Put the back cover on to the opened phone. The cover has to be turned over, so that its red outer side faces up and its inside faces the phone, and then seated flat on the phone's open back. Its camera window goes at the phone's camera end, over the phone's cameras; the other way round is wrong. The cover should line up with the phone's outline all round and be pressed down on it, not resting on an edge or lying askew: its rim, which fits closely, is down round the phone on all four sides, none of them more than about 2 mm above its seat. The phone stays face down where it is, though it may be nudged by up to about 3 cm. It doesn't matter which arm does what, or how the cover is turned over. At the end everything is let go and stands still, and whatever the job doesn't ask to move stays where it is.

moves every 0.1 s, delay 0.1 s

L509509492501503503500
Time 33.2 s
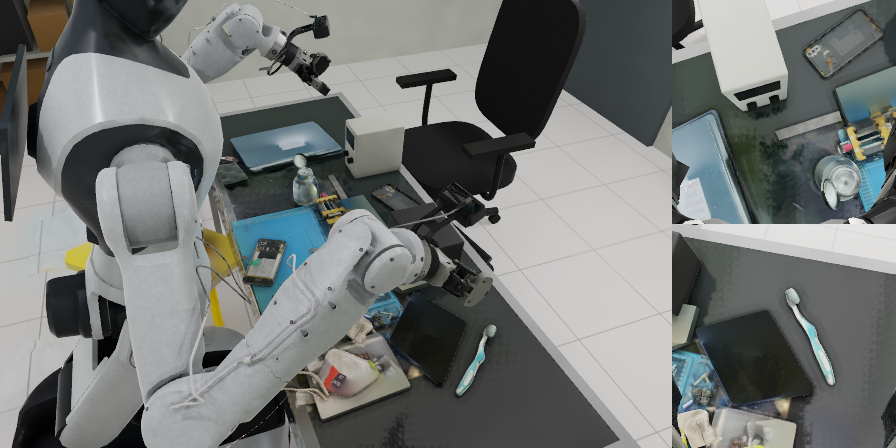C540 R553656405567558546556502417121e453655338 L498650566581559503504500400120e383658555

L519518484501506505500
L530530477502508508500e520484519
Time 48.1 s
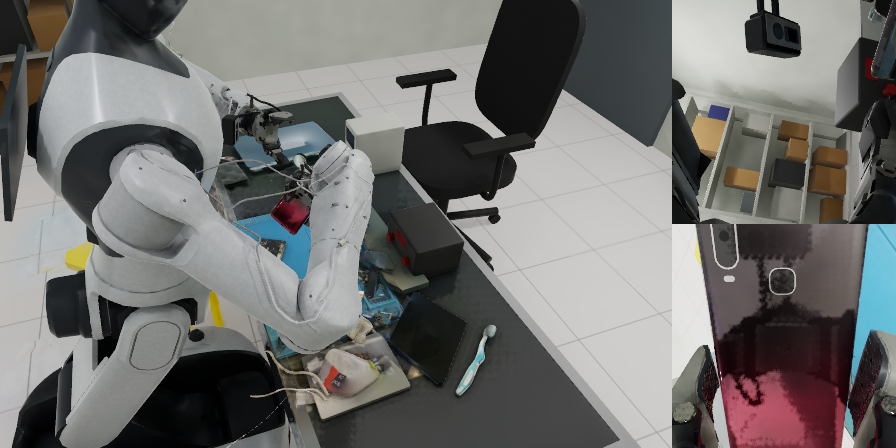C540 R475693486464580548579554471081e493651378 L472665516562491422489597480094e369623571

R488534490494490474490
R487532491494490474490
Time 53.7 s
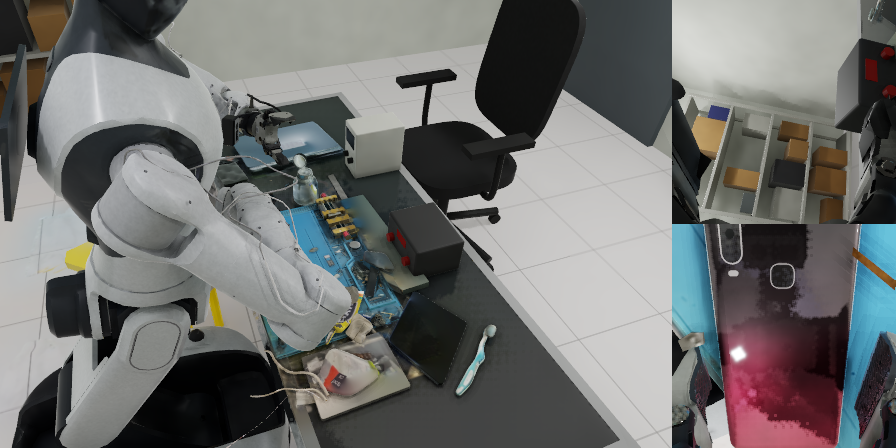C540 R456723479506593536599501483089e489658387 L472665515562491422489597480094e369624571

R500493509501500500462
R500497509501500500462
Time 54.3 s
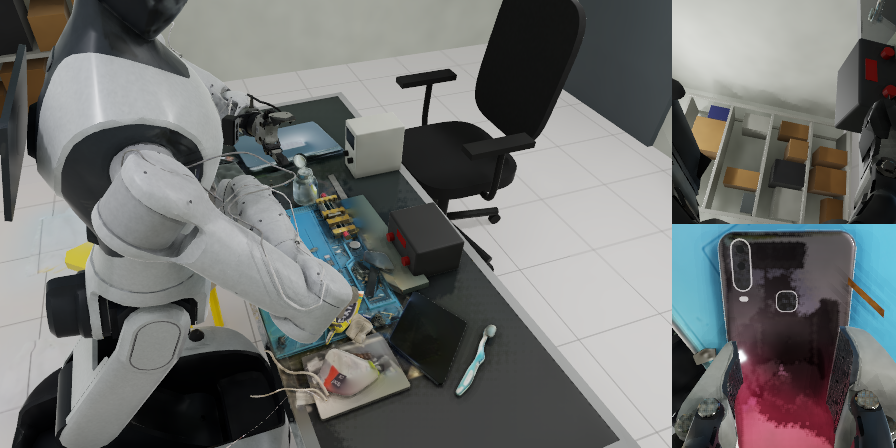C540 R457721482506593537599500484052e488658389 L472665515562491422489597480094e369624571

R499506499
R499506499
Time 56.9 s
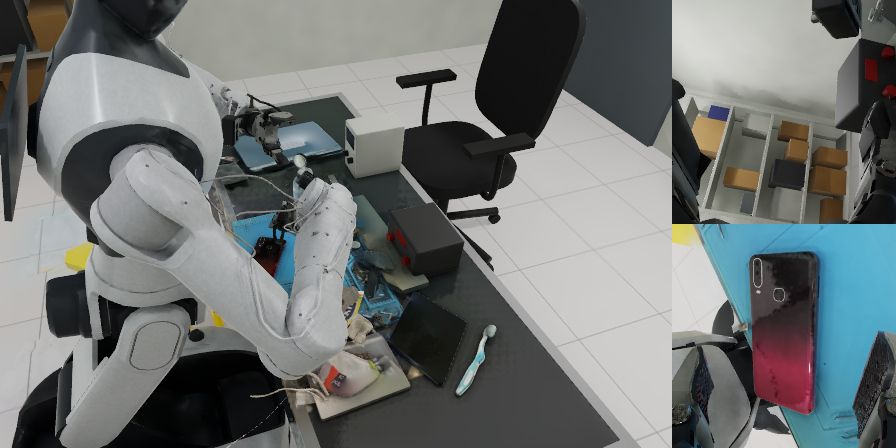C540 R470705481458573554581557487087e486655369 L472665515562491422489597480094e369624571

R504499499
hold
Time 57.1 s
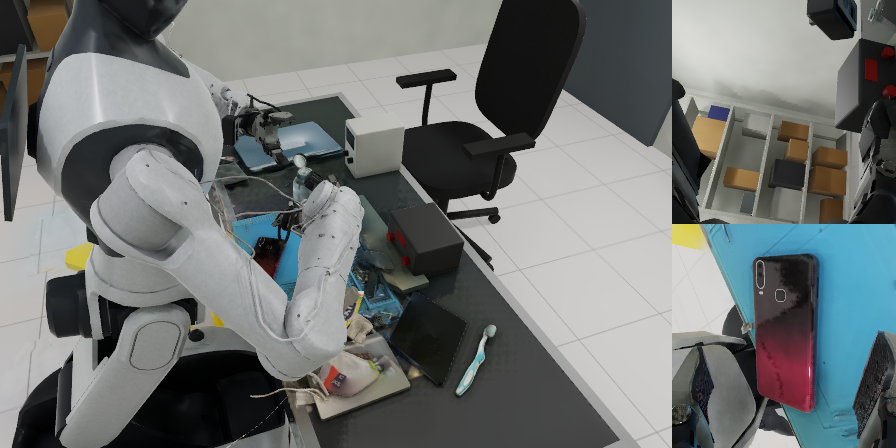C540 R471705481457572554581558487087e486655369 L472665515562491422489597480094e369624571

hold
hold
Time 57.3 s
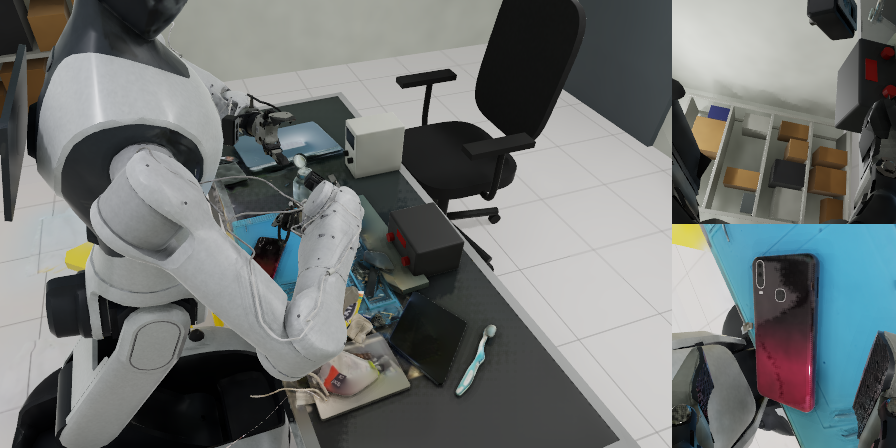C540 R471705481457572554581558487087e486655369 L472665515562491422489597480094e369624571

hold
hold
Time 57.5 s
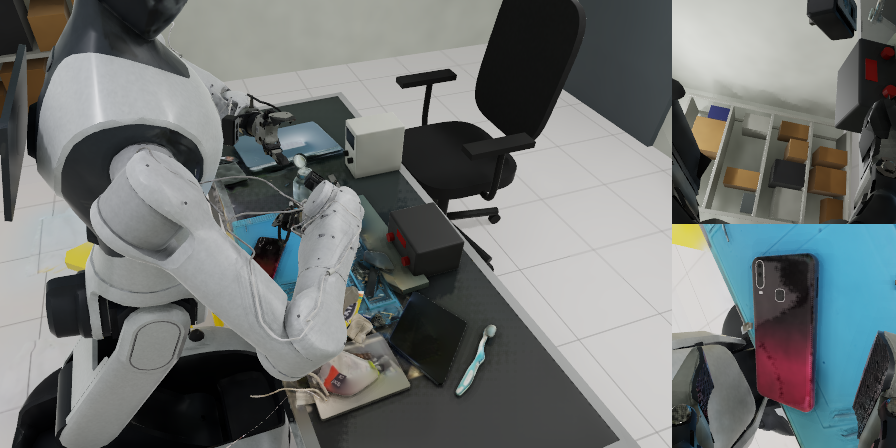C540 R471704481458572554581557487087e486655369 L472665515562491422489597480094e369624571

hold
hold
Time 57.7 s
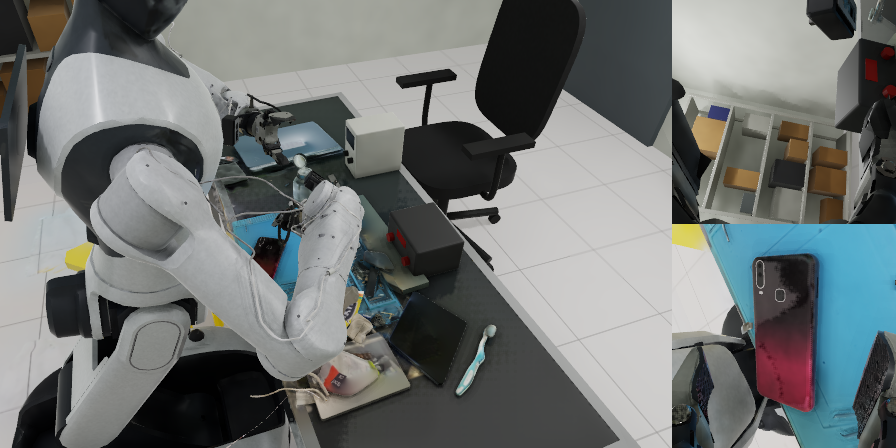C540 R471704481458572554581557487087e486655369 L472665515562491422489597480094e369624571

hold
hold
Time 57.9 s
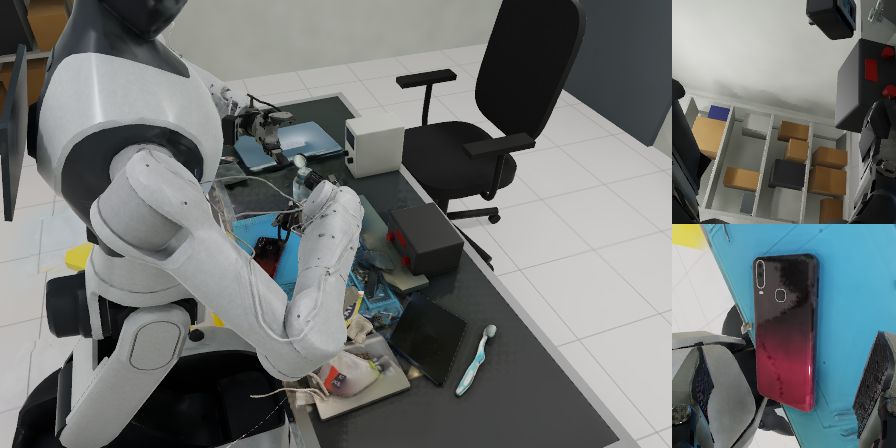C540 R471704481458572554581557487087e486655369 L472665515562491422489597480094e369624571

hold
hold
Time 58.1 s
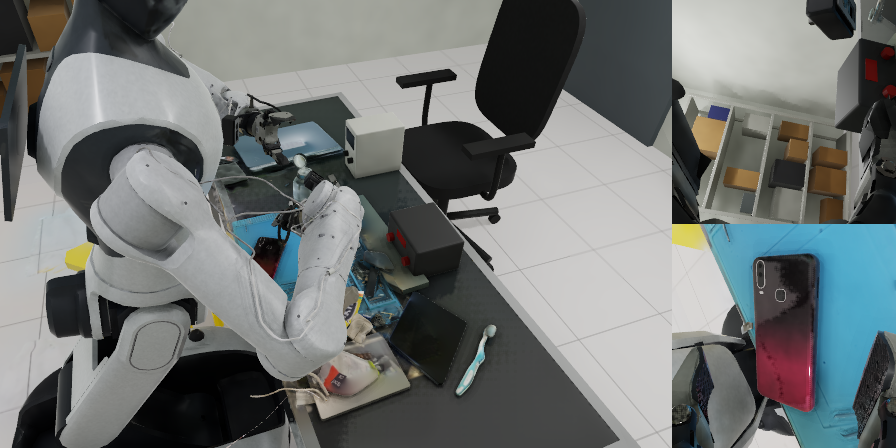C540 R471704481458572554581557487087e486655369 L472665515562491422489597480094e369624571

hold
hold
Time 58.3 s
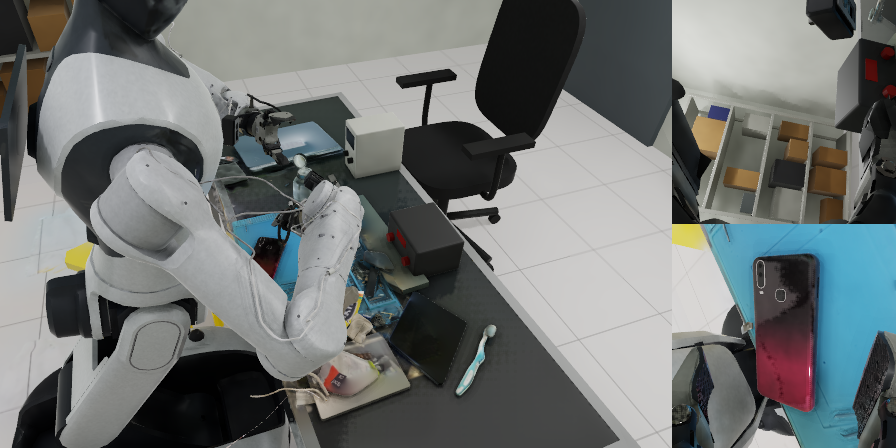C540 R471704481457572554581557487087e486655369 L472665515562491422489597480094e369624571

done
